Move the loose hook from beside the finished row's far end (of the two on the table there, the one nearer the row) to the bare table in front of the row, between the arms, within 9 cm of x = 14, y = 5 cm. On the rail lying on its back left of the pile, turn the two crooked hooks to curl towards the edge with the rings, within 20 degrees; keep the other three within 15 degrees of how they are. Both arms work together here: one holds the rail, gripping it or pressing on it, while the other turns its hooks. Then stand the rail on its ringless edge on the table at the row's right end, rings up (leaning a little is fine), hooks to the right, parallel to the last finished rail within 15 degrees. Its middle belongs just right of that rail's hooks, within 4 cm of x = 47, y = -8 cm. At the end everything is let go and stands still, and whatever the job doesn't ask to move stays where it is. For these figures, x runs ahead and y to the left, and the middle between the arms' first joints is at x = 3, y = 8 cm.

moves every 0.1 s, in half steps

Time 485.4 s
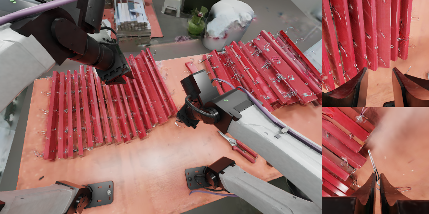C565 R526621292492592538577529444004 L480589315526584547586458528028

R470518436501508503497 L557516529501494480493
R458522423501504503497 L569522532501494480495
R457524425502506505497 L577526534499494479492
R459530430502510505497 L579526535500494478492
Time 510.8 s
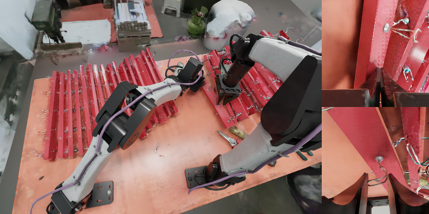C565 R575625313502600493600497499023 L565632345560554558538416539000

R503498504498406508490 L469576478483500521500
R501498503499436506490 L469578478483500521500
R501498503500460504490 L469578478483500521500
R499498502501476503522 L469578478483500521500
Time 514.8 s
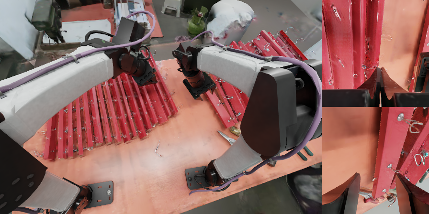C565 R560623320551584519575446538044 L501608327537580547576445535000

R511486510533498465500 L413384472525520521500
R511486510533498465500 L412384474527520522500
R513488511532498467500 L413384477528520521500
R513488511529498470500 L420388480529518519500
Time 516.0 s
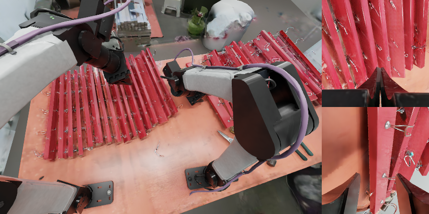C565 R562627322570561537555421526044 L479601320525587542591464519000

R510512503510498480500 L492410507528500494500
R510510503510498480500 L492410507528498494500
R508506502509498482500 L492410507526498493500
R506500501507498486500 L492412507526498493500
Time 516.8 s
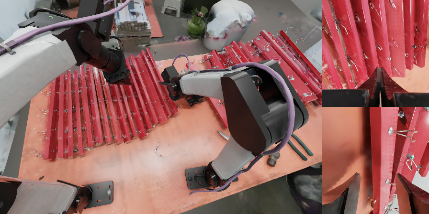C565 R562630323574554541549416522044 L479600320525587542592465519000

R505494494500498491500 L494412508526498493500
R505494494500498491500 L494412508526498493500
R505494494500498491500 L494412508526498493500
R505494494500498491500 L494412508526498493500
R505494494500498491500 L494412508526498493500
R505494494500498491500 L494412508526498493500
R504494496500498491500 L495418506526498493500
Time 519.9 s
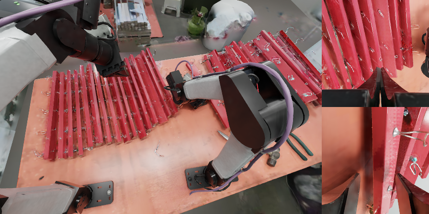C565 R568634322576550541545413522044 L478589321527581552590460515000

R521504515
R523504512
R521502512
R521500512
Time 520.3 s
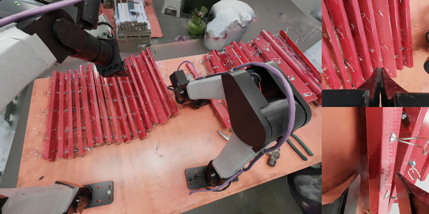C565 R571634323577549541544413523044 L478589321527581552590460515000

R516500513
R510500512502498505500
R504500509501498507500
R503502508501498507500
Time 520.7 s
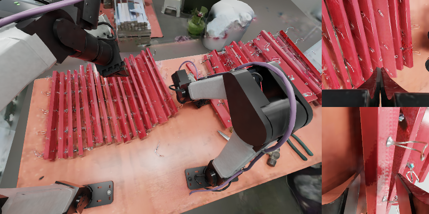C565 R573634323577549541543413523044 L478589321527581552590460515000

R503502508501498507500
R503500508501498507500
R504502506501498507500
R504502506501498507500
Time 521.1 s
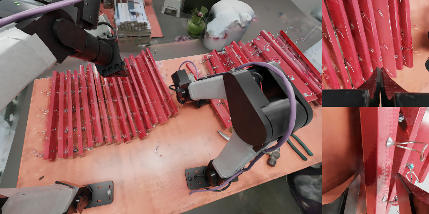C565 R573634323577549541543413523044 L478589321527581552590460515000

R504502506501498507500
R502500505501498507500
R502502505501498507500
R502502505501498507500
R502502505501498507500
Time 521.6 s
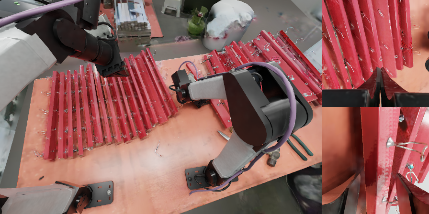C565 R573634323577549541543413523044 L478589321527581552590460515000

R502500505501498507500
R502500505503500508500
R502500505503500508500
R502500505501498507500
R502500505501498507500
R502500505501498507500
R502500505503500508500
R502502505503500508500
R502500505503500508500
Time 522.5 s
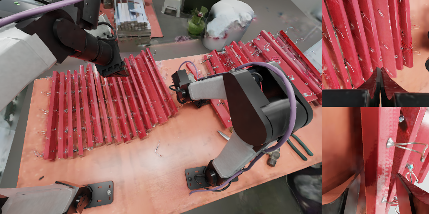C565 R573634323577549541542413524044 L478589321527581552590460515000

R502500505503500508500
R502500505503500508500
R502500505503500508500
R502500505503500508500
R500500504501498507500
R498500504501498507500
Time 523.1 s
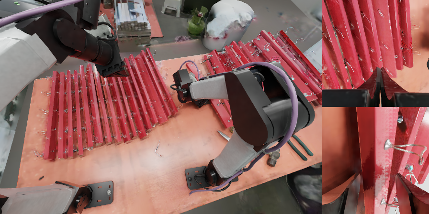C565 R573634324577549541543413523044 L478589321527581552590460515000

R496500503502498505500
R495500502
R495500502
R496498503500498504490
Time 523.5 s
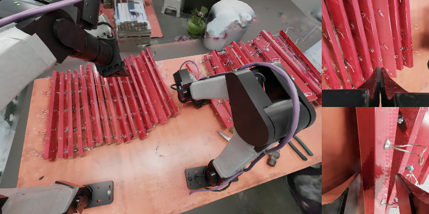C565 R573634324576550541544413523042 L478589321527581552590460515000

R496496503500498504490
R496490503501498503484
R498484504503500499489
R498484504502500501483
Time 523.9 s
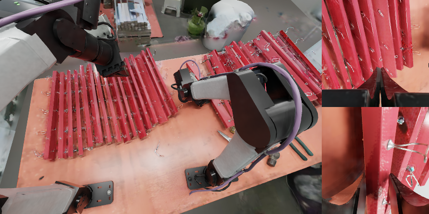C565 R573634324576551541545414524026 L478589321527581552590460515000

R499484502502500501488
R498482504502500501485
R496484503501498503490
R494484504501498503486
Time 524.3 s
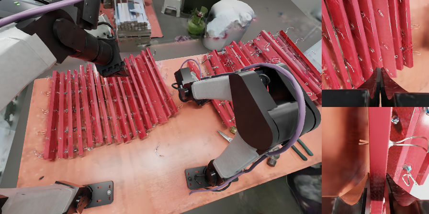C565 R574633324576551541545414522015 L478589321527581552590460515000

R494482504502498501486
R488472501500498500486
R485462499
R478448496
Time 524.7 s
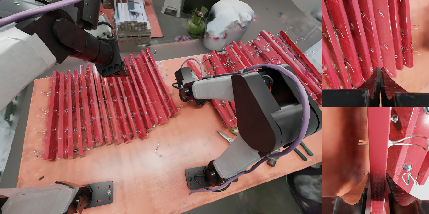C565 R573632324575552541547415523015 L478589321527581552590460515000

R470434496
R473440500
R482450504506502496490
R492460503508504497490
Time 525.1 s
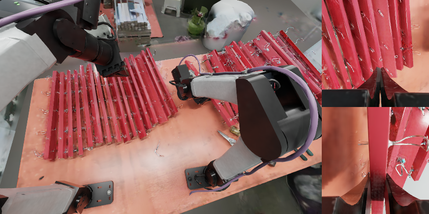C565 R571629323574554540547416526015 L478589321527581552590460515000

R494464504508502497490
R494464508509502496490
R492464512511502496490
R492464512511502496490
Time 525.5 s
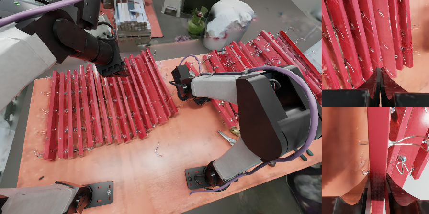C565 R571629322574554539547416527015 L478589321527581552590460515000

R492464512511502496490
R492464512511502496490
R493464514511502496490
R493464514511500496490
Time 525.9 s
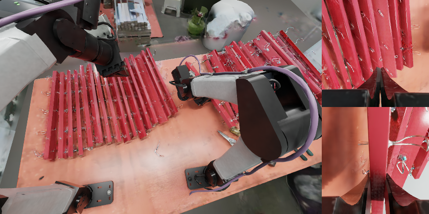C565 R571629322575554539547416527015 L478589321527581552590460515000

R493464514511500496490
R493464514511500496490
R493464514511500496490
R493464514511500496490
R493464514511500496490
R493466514511500496490
R496472509509502496490
R499484502505502494490
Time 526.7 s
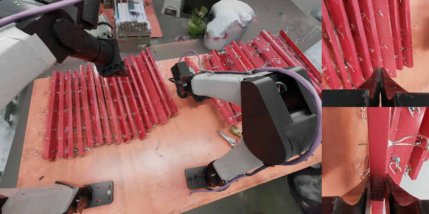C565 R569626324574553542548415524015 L478589321527581552590460515000

R504490497501502494490
R504492497501502494490
R505492498503502495490
R505492498503502495490
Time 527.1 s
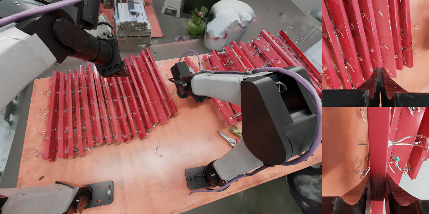C565 R569626324574553542548415524015 L478589321527581552590460515000

R505492498503502495490
R505492498503502495490
R488484505498502508490
R474476512495502524490
R460470518490502538490
R452476516488502547490
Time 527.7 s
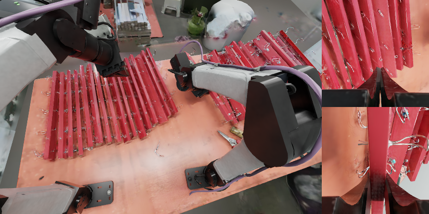C565 R566621327570558542554419524015 L478589321527581552590460515000

R450492506481502551490
R446506500476500553490
R443520498473502554490
R441528502472502555490
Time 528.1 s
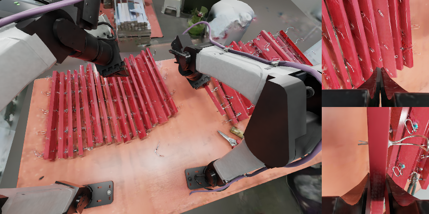C565 R558616331553575540571435527015 L478589321527581552590460515000

R435538505472502555490
R432552506468500555490
R430558505468500555490
R428556506467500557490
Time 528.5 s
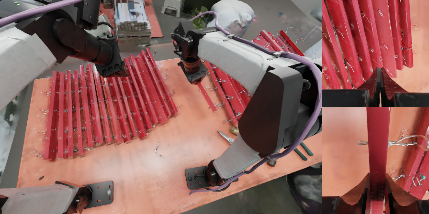C565 R549617335533588534584456532015 L478589321527581552590460515000

R426550510469500558490
R422546513471500559490
R421546510471500557490
R423546506471500557490
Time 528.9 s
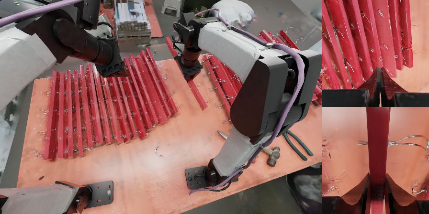C565 R539619339508596526592483535015 L478589321527581552590460515000

R430554501475500550490
R438560498478500540490
R449568495481500529490
R458572495486500520490
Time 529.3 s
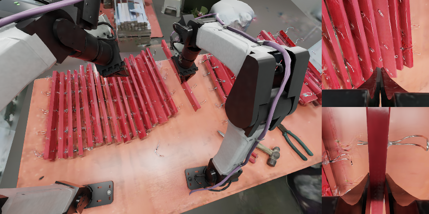C565 R534623339496598520593496535015 L478589321527581552590460515000

R467566495488500514490
R470568496492500512490
R471568495490500511490
R471568495491498509490
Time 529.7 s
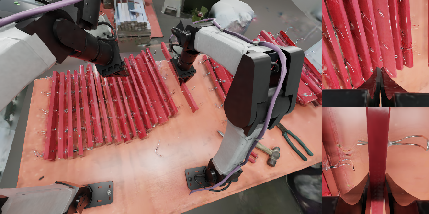C565 R533626338495598519594498534015 L478589321527581552590460515000

R475566496491498509490
R478568496491500509490
R479564496491500509490
R480564495492500507490
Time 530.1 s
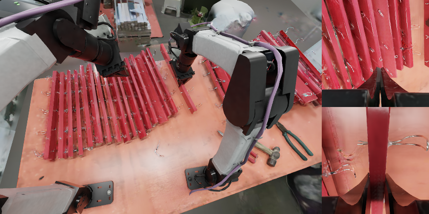C565 R532629339495598519594498534015 L478589321527581552590460515000

R480564495492498507490
R480562495492498507490
R482556496492500507490
R484552496492500507490
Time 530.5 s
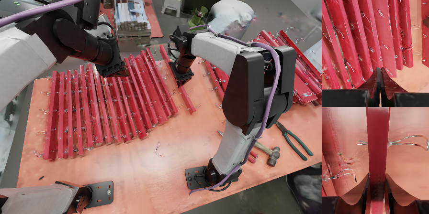C565 R532631339495598520594498535015 L478589321527581552590460515000

R485550495490500506490
R486550493490500506490
R486550493490498506490
R486548493490498506490
R486548493490498506490
R486548493490498506490
R486548493490498506490
R486548493490498506490
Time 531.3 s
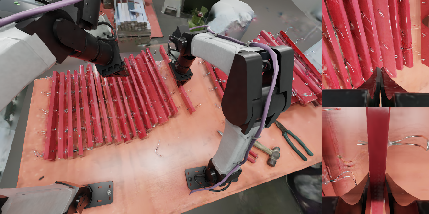C565 R531633339495598519594498535015 L478589321527581552590460515000

R487542491490498506490
R488526492493500505490
R487508498499500506490
R488508496497500505490
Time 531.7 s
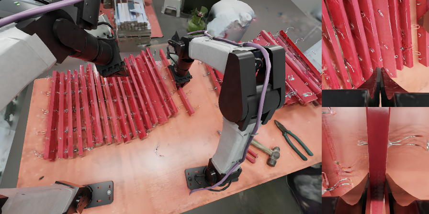C565 R531636338495598517594499534015 L478589321527581552590460515000

R488508496497500505490
R488508496497500505490
R490508497497500505490
R488508496497500505490
R490508497497500505490
R490508497497500505490
R490508497
R491508496
R491508496
R493508496
R493508496
R493508496
R496506498
R500504500499500502490
R500504500499500502514
R500504500497500501512
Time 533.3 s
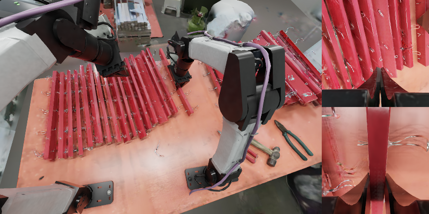C565 R530636339493598517594500534020 L478589321527581552590460515000

R501504498497500501510
R504502497
R504498497
R504498497
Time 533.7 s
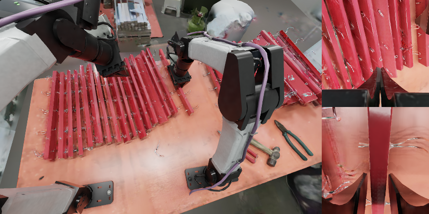C565 R530637339493598517594500534026 L478589321527581552590460515000

R504474497
R504448497497498501500
R505420498501498503500
R507400495504500502500
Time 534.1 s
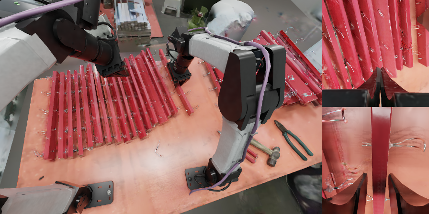C565 R529633341492598518594501535026 L478589321527581552590460515000

R515380479515500505521
R520356465528500507521
R523330458543500512533
R522328455549500513521
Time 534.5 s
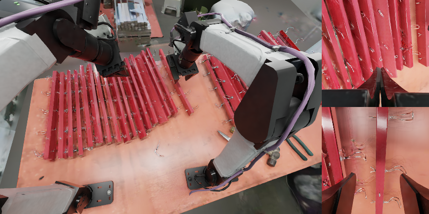C565 R530615336487594530594501535060 L478589321527581552590460515000

R520382470536500509512
R513436491522500504500
R510476503511500501500
R511492501
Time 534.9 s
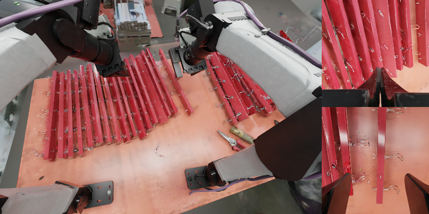C565 R531605333484590540594501535066 L478589321527581552590460515000

R511488501
R512486504
R512484504506500501500
R510484503
R512484504
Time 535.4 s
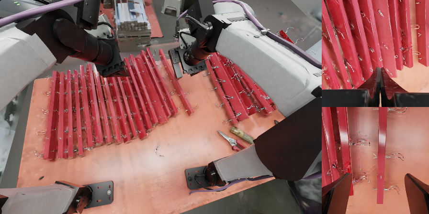C565 R530606333484590540594501535066 L478589321527581552590460515000

R512484504505500498500
R512484504505500498500
R513484504505500498500
R512484504507500499500
R512484504505500498500
R512484504505500498500
R513484504505500498500
R513484504507500499500
R512484504507500499500
R512484504505500498500
R513484502505500498500
R513484502505500498500
R514484503505500498500
R513484502505500498500
R513484502505500498500
R513484502505500498500
R513484502505500498500
R514484503505500498500
R513484502
R510484503
R508484502
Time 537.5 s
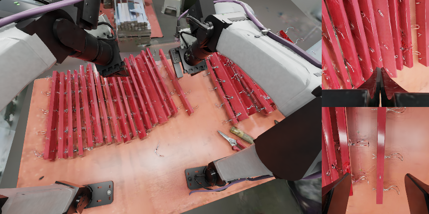C565 R531606333484590540594501535066 L478589321527581552590460515000

R508484502
R508484502
R508484502
R508484502
R506486501
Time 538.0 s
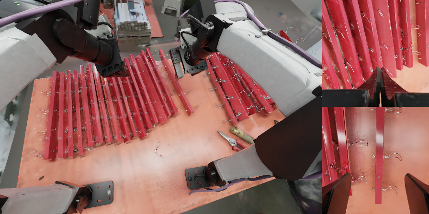C565 R531606334484590540594501535066 L478589321527581552590460515000

done
